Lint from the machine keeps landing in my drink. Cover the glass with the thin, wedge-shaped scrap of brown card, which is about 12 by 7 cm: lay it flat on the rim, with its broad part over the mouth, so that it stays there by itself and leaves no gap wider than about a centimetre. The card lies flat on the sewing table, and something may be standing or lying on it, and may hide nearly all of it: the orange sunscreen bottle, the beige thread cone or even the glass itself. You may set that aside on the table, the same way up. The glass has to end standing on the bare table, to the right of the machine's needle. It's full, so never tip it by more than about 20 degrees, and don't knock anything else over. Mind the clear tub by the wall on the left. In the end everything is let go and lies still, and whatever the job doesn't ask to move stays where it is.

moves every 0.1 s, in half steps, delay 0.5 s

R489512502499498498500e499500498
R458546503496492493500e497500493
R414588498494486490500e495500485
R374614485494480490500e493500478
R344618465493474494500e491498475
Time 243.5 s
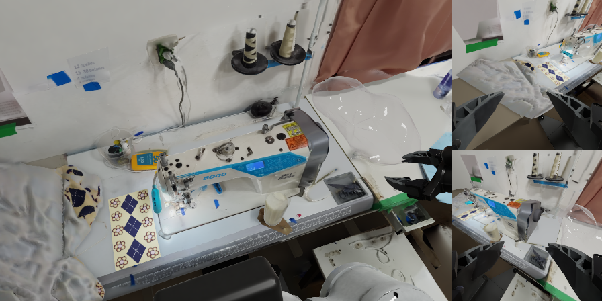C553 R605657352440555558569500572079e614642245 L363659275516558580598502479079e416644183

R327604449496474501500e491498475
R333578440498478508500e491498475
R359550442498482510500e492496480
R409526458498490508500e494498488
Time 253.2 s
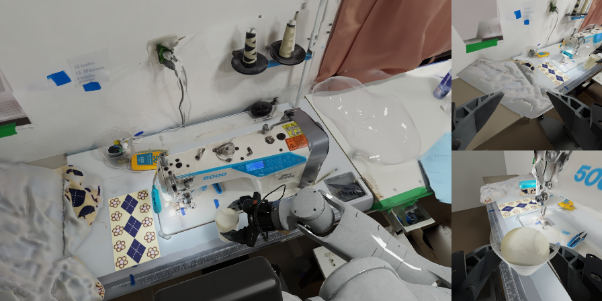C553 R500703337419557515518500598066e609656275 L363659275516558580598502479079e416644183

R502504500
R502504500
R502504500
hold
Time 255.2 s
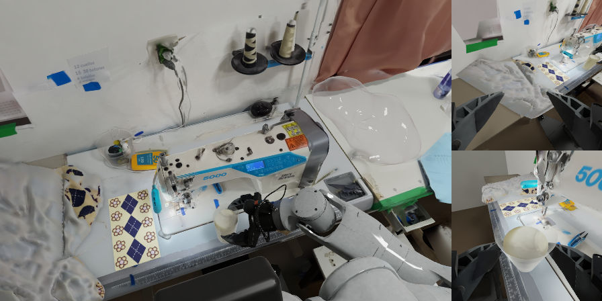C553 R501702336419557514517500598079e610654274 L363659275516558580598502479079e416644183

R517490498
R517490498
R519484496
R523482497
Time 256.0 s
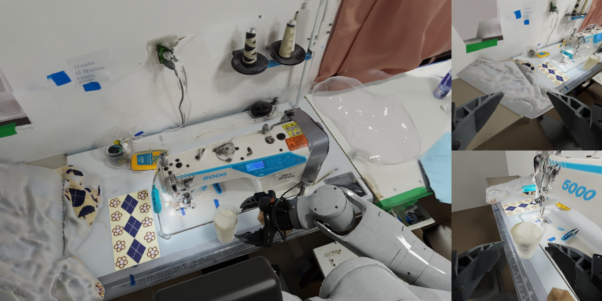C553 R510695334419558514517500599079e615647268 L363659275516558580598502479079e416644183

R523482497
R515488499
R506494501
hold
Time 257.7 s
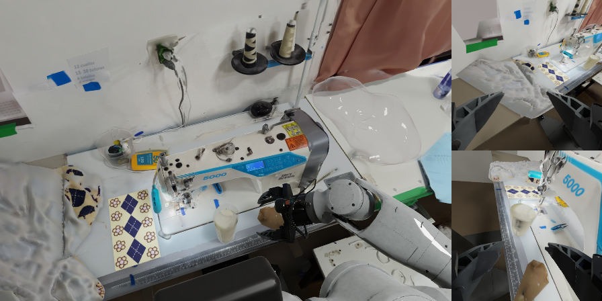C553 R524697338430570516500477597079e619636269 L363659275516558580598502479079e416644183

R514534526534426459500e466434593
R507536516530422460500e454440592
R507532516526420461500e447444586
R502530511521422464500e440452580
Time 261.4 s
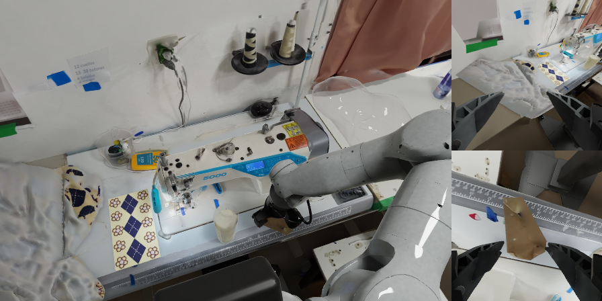C553 R535723352492599512416500446079e590600324 L363659275516558580598502479079e416644183

R498502500
R498504500
R498504500
hold
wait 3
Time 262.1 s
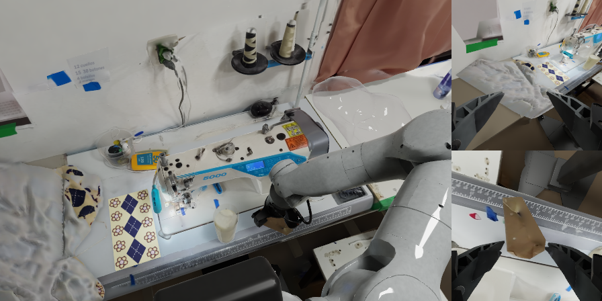C553 R535723352492599512416500446079e590600324 L363659275516558580598502479079e416644183

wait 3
R500500500500500500494
R500498500500500500494
R500498500500500500488
R500500498500500500490
R500500498500500500494
hold
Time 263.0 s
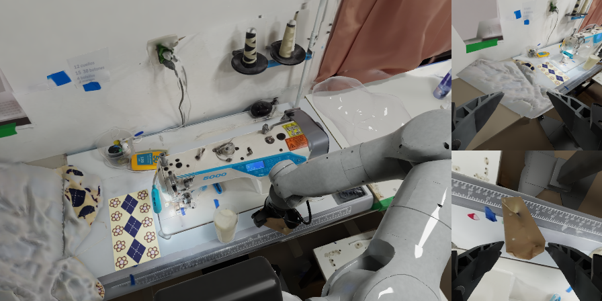C553 R534723352492599512416500446078e590601325 L363659275516558580598502479079e416644183

hold
hold
R500500500500500500515
R500500500500500500515
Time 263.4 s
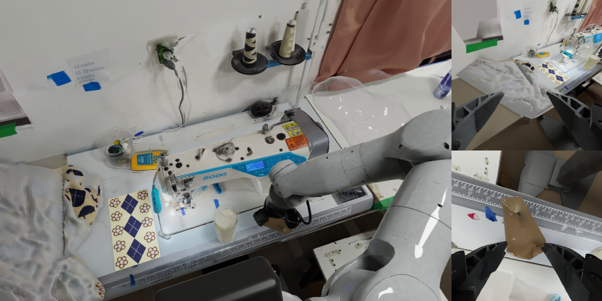C553 R534723352492599512416500446065e590601325 L363659275516558580598502479079e416644183

R500500500500500500509
hold
hold
hold
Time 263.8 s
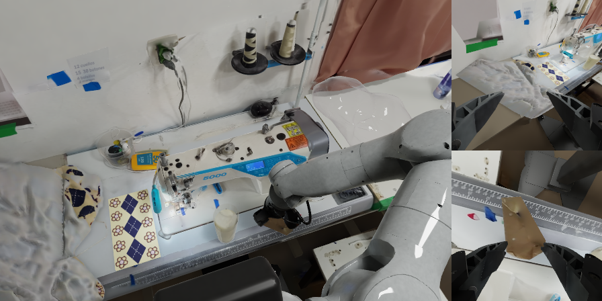C553 R534723352492599512416500446067e590600325 L363659275516558580598502479079e416644183

hold
R500502500
R500504500
R500504500
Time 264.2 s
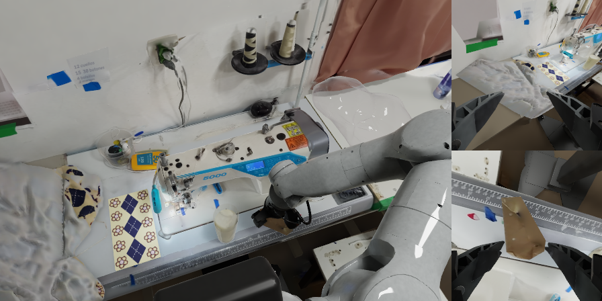C553 R534723352492599512416500446079e590601325 L363659275516558580598502479079e416644183

R500506500
hold
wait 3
R500502500500500500494
R500502500500500500494
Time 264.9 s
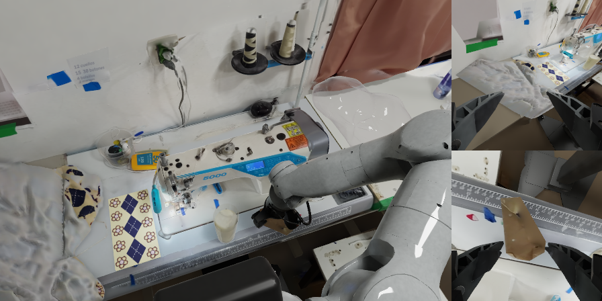C553 R534723352492599512416500446079e590601325 L363659275516558580598502479079e416644183

R500502498500498500488
R500502498500498500490
R500502498498500500493
R501502496498500500494
R501502496500500500494
R501502496500500500504
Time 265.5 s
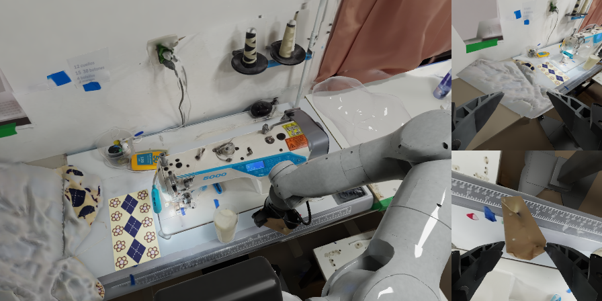C553 R534723352492599512416500446072e590601325 L363659275516558580598502479079e416644183

R501502496
R501502496
R501502496
R503502497
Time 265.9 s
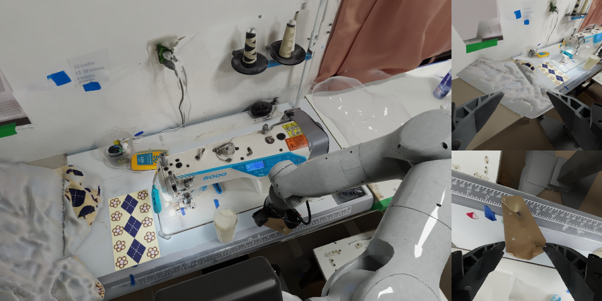C553 R534723352492599513416500446070e590601325 L363659275516558580598502479079e416644183

R503502497
R501502496
R501502496
R502486500498502500500e503492495
R501442504497508497500e517472481
R493386511499512496500e531452462
R482350508500510500500e541444448
R476342496501502504500e545448441
R478362489503496505500e540462444
R481406492503496505500e528478461
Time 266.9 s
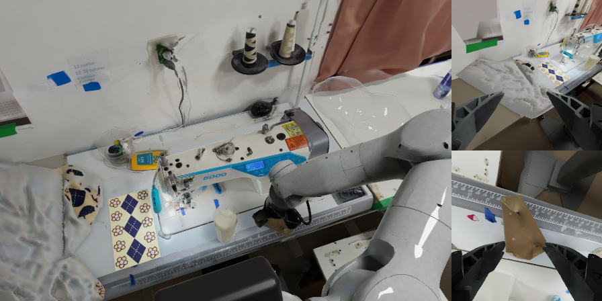C553 R535720351494599509414500448070e592598322 L363659275516558580598502479079e416644183

R490458500e512490482
R497488503
R500496502
hold
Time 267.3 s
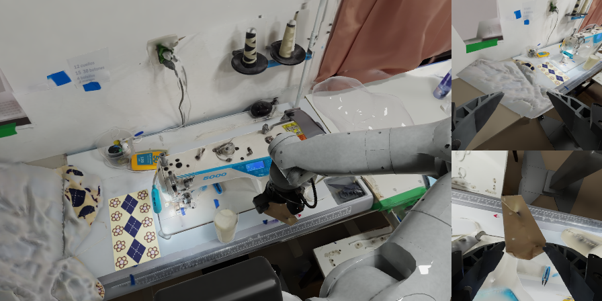C553 R533692348495600507413499451070e598590315 L363659275516558580598502479079e416644183

hold
hold
hold
hold
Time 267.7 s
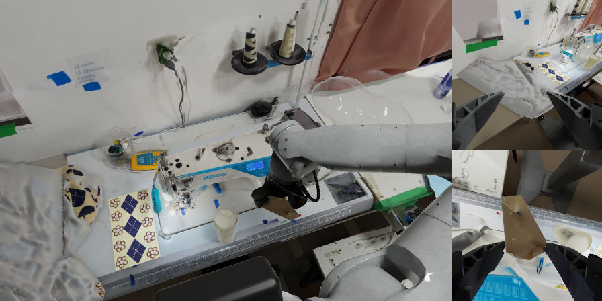C553 R532687348494600507413499451070e600588311 L363659275516558580598502479079e416644183

R489496502502500500500e490494506
R458488505504500499500e462476524
R417484503506500499500e424458544
R392486495508498500500e402456551
R393494481504496499500e401466547
R425500478e429482531
R467502490e468494513
R492502500
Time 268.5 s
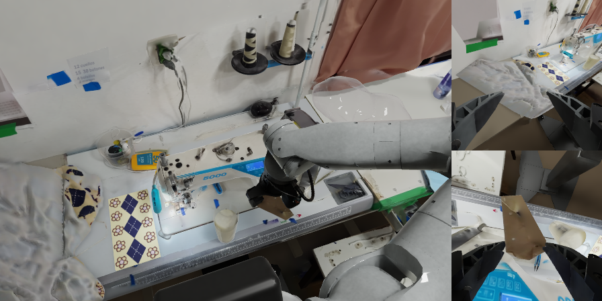C553 R523685349493599510412499452070e593584315 L363659275516558580598502479079e416644183

R497500503
hold
hold
R491502494
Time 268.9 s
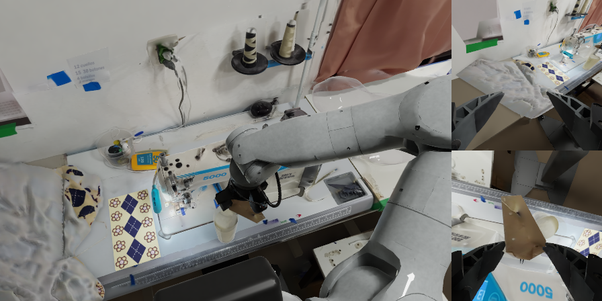C553 R508684345493599512413500450070e579579322 L363659275516558580598502479079e416644183

R485504486
R484506482
R486506482
R488504483
R488504483
R489504485
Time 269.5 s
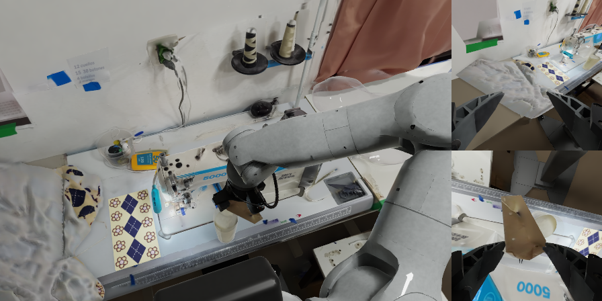C553 R507684345493599512413500451070e578579322 L363659275516558580598502479079e416644183

R491504486
R491504488
R493504488
R492504490
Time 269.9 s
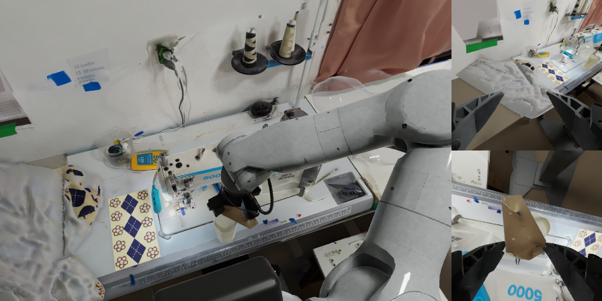C553 R504685342493599512413500451070e575579323 L363659275516558580598502479079e416644183

R494502490
R496502493
R497504495
R499508496
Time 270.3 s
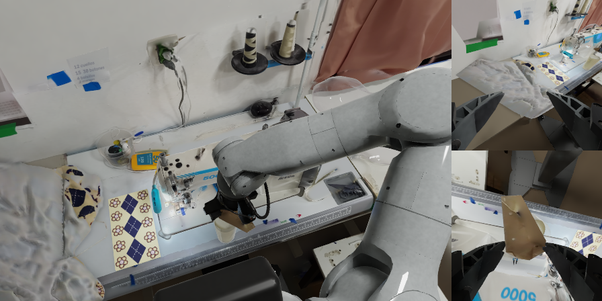C553 R502686340493599512413500451070e572578324 L363659275516558580598502479079e416644183

R499508496
R497508495
R497510493
R497510495
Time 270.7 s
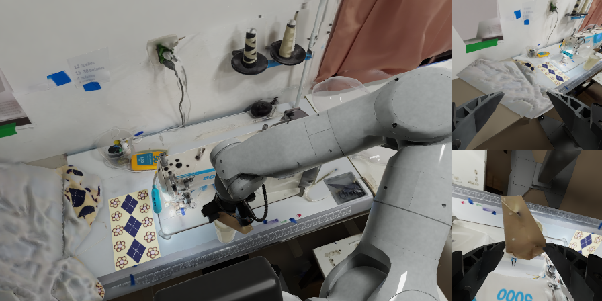C553 R501686339493599512413500451070e571578324 L363659275516558580598502479079e416644183

R497510495
R497510495
R499508496
R499506498
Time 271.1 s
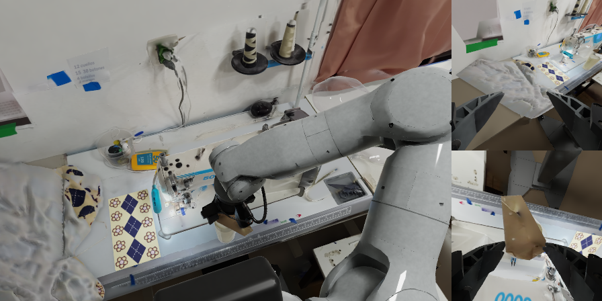C553 R501687338494599512413500451070e570579325 L363659275516558580598502479079e416644183

R500504498
hold
hold
hold
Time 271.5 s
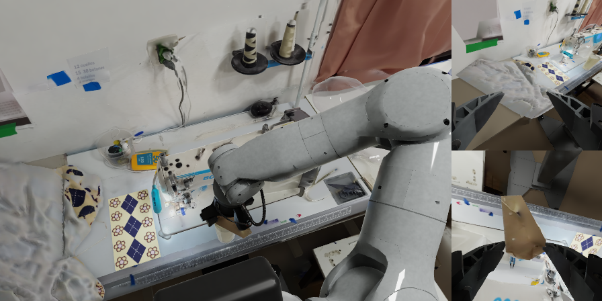C553 R500689337494599512413500450070e569580326 L363659275516558580598502479079e416644183

R500502498500498502514
R500500498500498502510
R502500499500500500507
hold
hold
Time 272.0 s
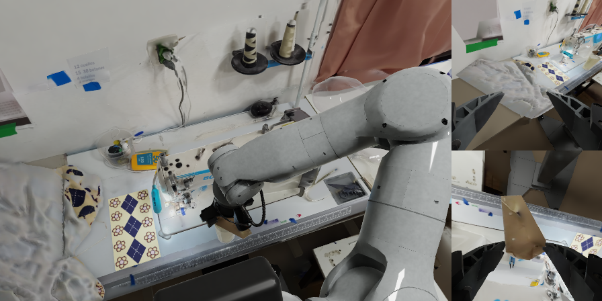C553 R500690337494599512413500450070e569580326 L363659275516558580598502479079e416644183

hold
R500488500
R500476498
R498468500
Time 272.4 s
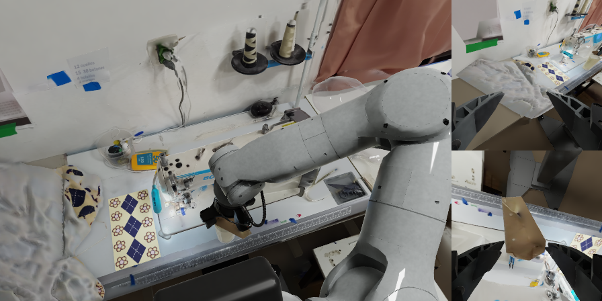C553 R500690337493599512413500450079e570580326 L363659275516558580598502479079e416644183

R498472501
R499474498
R500472492
R500470490
R500468492
R500468492
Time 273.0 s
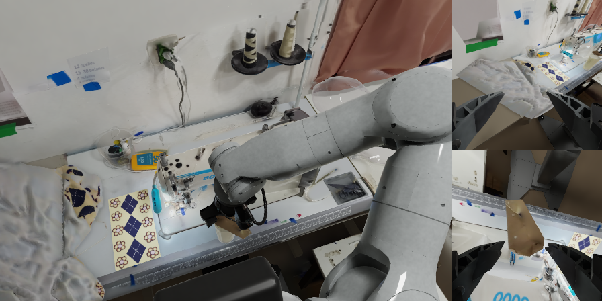C553 R500686337493599512414500450079e571578324 L363659275516558580598502479079e416644183

R500470492
R499480496
R498492500
hold
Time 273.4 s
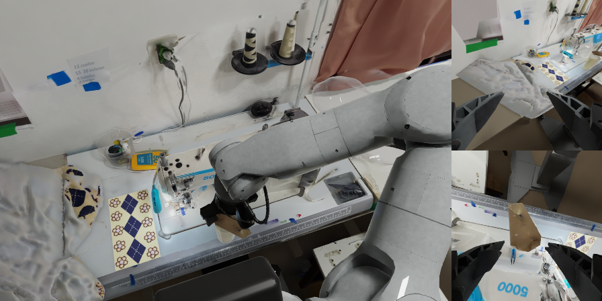C553 R501680335493599512413500450079e573575321 L363659275516558580598502479079e416644183

hold
hold
hold
hold
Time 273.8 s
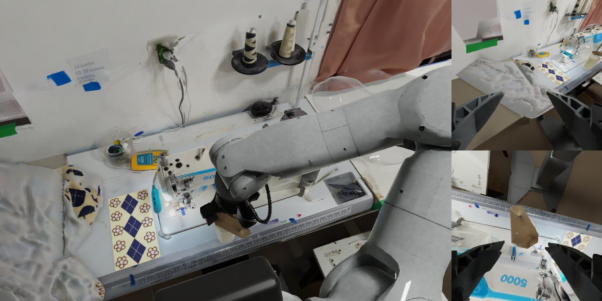C553 R501676334493599512414500450079e575573320 L363659275516558580598502479079e416644183

hold
hold
hold
hold
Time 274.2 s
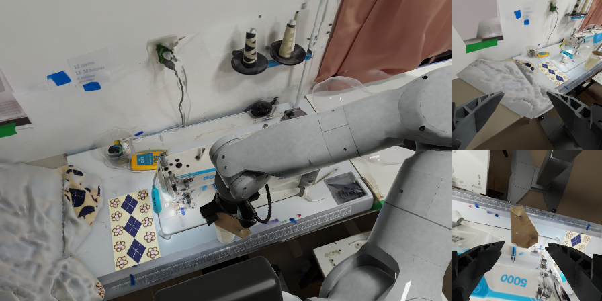C553 R501676334493599512414500450079e575573320 L363659275516558580598502479079e416644183

hold
hold
hold
hold
